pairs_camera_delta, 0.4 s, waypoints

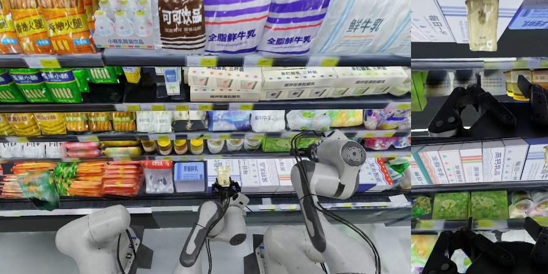R 414 64 975, 2 5 100, -100 -3 3, 87. L 91 216 1181, -10 -53 84, -99 6 -9, 65. Camera 1462, 2 -52 -85

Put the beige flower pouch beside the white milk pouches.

L: position x=+20 y=+67 z=+109 rotation rx=+1.7 ry=+0.0 rz=-1.7 grip=+1
